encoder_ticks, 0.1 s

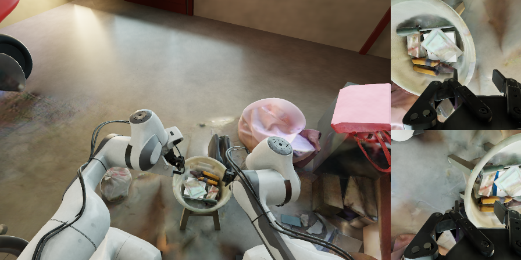R joints 12 -62 7 -157 15 103 27, 247 -121 361, 9 19 -98, 25 95 20, 62. L joints -18 -46 3 -149 -10 110 1, 320 135 366, 7 -22 -97, 26 95 -19, 62. Camera -114 45 1134, 65 0 -76, 4 -100 3
2186,1348,2133,262,2218,3217,2357,62,1841,1524,2083,350,1934,3305,2056,62

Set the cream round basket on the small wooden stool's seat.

2173,1362,2127,292,2200,3193,2357,61,1850,1528,2083,371,1947,3268,2051,61
